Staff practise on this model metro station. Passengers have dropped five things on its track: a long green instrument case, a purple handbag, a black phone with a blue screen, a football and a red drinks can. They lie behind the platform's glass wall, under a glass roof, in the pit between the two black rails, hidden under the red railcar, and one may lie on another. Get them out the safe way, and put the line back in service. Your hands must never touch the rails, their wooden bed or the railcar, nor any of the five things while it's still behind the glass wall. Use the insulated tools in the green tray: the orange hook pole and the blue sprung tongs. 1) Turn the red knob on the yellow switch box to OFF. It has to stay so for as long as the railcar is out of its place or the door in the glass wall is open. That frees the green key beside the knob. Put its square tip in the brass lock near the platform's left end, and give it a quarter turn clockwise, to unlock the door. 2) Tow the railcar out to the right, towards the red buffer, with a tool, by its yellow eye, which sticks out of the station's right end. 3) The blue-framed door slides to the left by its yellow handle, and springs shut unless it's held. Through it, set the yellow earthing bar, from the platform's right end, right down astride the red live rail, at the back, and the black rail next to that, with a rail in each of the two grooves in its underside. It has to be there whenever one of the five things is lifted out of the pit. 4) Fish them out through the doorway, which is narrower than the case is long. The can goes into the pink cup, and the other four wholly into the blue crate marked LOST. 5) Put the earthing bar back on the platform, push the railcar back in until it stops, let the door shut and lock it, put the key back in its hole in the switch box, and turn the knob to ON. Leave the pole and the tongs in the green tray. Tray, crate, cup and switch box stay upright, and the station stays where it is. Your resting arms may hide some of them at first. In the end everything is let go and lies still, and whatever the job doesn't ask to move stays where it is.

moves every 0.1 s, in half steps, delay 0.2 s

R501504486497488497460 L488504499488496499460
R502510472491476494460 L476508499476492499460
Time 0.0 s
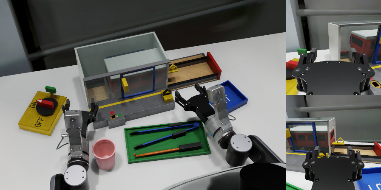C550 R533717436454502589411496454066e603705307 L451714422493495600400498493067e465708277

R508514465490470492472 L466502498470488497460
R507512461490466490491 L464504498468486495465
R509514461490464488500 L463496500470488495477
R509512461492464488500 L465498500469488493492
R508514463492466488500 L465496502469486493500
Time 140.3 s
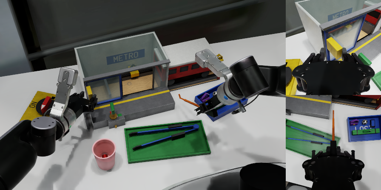C550 R543709409480590538411500454015e633639365 L457713426529543586405500531033e411659299

R428494513504502501490 L498498502
R453494510 L498498502
R454494514502502500490 L498498502
R441494524502506500490 L498498502
R429494523 L498498502
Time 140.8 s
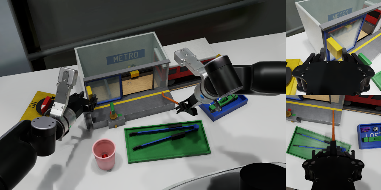C550 R529709411481590539410500456015e620640372 L457713426529543586405500531033e411659299

R440494538500504500490 L498498502
R449492552500506500490 L498498502
R456490560500506500490 L498498502
R460492561500506500490 L498498502
R466494562500506500490 L498498502
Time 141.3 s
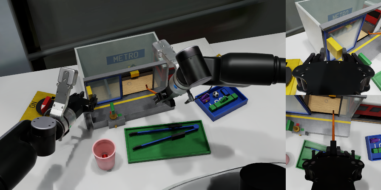C550 R514709420482590540409500459015e605641378 L457713426529543586405500531033e411659299

R471494555498506500490 L498498502
R477494546 L498498502
R486494528e475514501 L498498502
R491498523500502500490e480520500 L498498502
R489504520498504500490 L498498502
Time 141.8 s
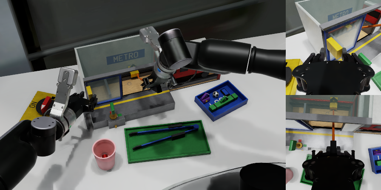C550 R507708432484591539407500463015e592641380 L457713426529543586405500531033e411659299

R489504520 L498498502
R490502518 L498498502
R495502515 L498498502
R495502515e486516497 L498498502
R495502515500502500490e484518497 L498498502
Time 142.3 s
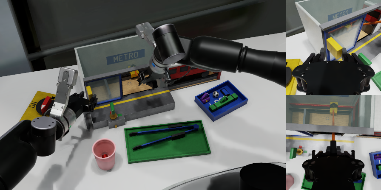C550 R504709436485591539406500465015e587644380 L457713426529543586405500531033e411659299

R493504511 L498498502
R498502510 L498498502
R499500504 L498498502
L498498502
L498498502
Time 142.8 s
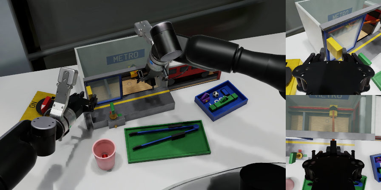C550 R503710439485591539406499466015e584646379 L457713426529543586405500531033e411659299

L498498502
L498498502
L498498502
L498498502
L498498502
L498498502
L498498502
L498498502
L498498502
L498498502
R496500509 L498498502
R494500519 L498498502
R493498523 L498498502
R493496523 L498498502
R498496510508502502490e502514498 L498498502
R503494497513502505490e529522498 L498498502
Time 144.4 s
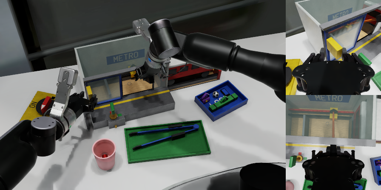C550 R502710442485591539406499465015e582646379 L457713426529543586405500531033e411659299

R501500488507500506490 L498498502
R503490488509498504490 L498498502
R503480488515500505490 L498498502
R502488490509500504490 L498498502
R499498494 L498498502
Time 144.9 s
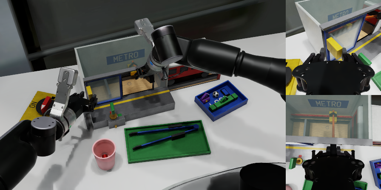C550 R502708442483586548406500466015e586648379 L457713426529543586405500531033e411659299

L498498502
L498498502
L498498502
L498498502
L498498502
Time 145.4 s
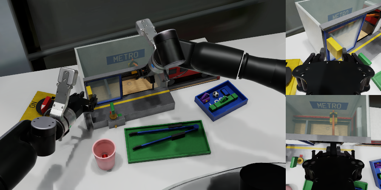C550 R502707441482585550406500466015e589649379 L457713426529543586405500531033e411659299

L498498502
L498498502
L498498502
L498498502
L498498502
L498498502
L498498502
R514496474498494498490 L498498502
R530492447498490498490 L498498502
R530492447498490500490 L498498502
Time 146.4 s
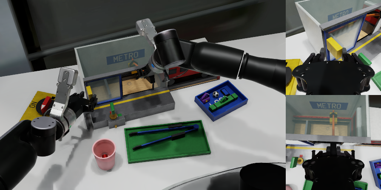C550 R503707440481585549406500465015e590648379 L457713426529543586405500531033e411659299

R529492445496490499490 L498498502
R533488442496488499490 L498498502
R534488438497486497490 L498498502
R524492458497490497490 L498498502
R528492459496490499490e538476494 L498498502
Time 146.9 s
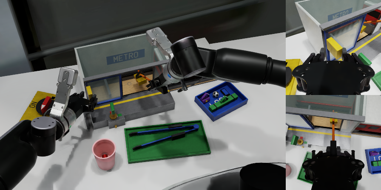C550 R511704426478586545410500457015e603648377 L457713426529543586405500531033e411659299

R541488452495488497490e552470489 L498498502
R546484451497486495490 L498498502
R554486469497486497490 L498498502
R567488486495486497490 L498498502
R546490498497492497490 L498498502
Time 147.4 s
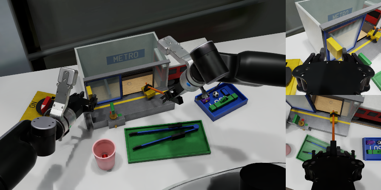C550 R521702414476589538415500447015e615643374 L457713426529543586405500531033e411659299

R535490508498494498490e527476488 L498498502
R537492510498492498490e530476486 L498498502
R543492518498496498490 L498498502
R532496511498496498490 L498498502
R517506508 L498498502
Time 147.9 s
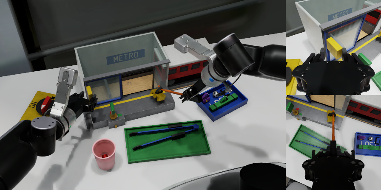C550 R533700414475591533420500440015e625639370 L457713426529543586405500531033e411659299

R503514505 L498498502
R500512500 L498498502
R500512500 L498498502
R500514500 L498498502
R500514500 L498498502
